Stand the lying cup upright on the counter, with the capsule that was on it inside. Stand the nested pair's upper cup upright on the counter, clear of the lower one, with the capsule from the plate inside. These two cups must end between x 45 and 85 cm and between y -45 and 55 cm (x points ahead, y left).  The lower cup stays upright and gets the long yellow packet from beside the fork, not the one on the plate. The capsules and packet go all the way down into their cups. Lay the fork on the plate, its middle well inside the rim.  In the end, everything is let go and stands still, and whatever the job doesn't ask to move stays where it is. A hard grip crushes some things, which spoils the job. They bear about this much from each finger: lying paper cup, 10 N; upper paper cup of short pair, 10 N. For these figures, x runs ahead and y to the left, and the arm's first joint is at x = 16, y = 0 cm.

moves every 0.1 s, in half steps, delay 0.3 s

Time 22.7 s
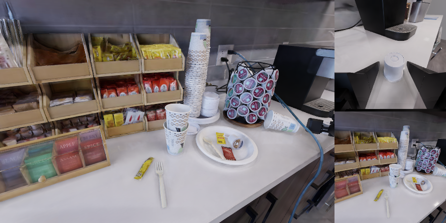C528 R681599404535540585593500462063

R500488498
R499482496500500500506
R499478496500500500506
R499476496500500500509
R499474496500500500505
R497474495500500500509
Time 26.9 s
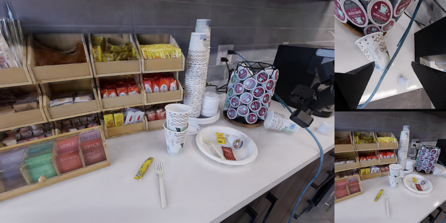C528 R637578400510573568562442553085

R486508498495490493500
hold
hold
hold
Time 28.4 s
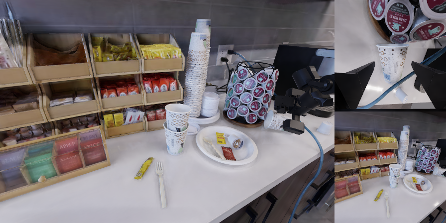C528 R627587401507581559534443575085

R500512510
R500508510
R501510506
R501510506
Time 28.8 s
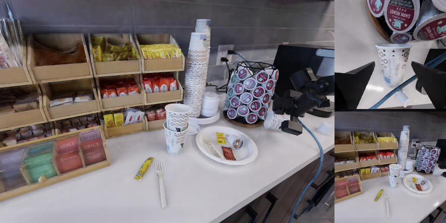C528 R627589403506581558534444575085

R501504506
R501504504
R501504506
R501506506
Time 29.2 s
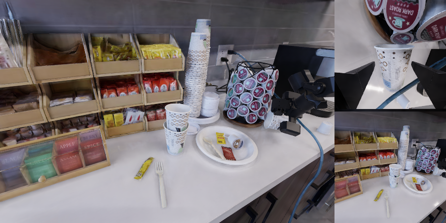C528 R627591404506582557535444576085

R501506506
R501506506
R499506506
R501506506
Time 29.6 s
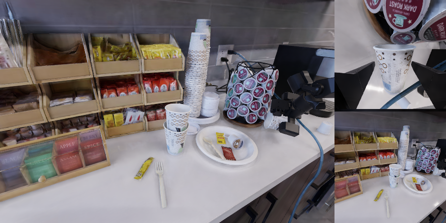C528 R627592405506582557535444576085

R501506506
R501506504
R501504504
R501506506
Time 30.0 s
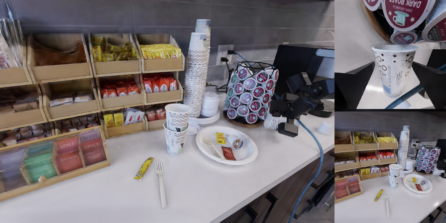C528 R627594406506582557535444576085

R501504504500500500495
R500500502500500500495
hold
hold
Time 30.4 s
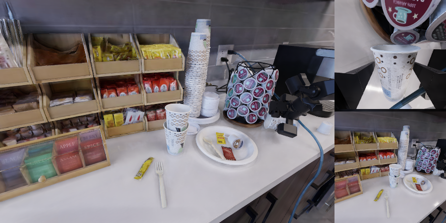C528 R628595407506582557535444576084

hold
hold
hold
R500498500500500500496
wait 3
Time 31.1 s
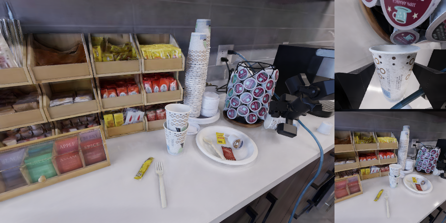C528 R628595407506582557535444576079

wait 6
R500500500
R503500496
R499500492
R496502487
R491502482
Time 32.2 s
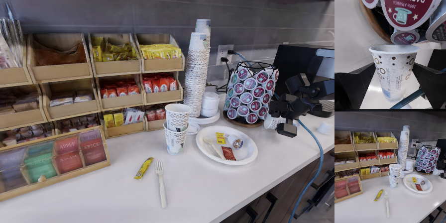C528 R628595407506582557535445576077

R487502480
R485502479
R485502477
R490502486
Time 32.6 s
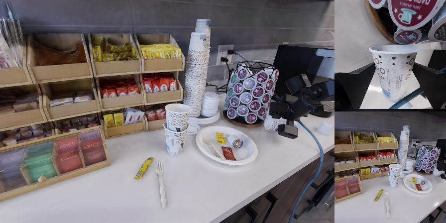C528 R626595404506582557534444576077

R490502486
R490500486
R490500484
R492500485
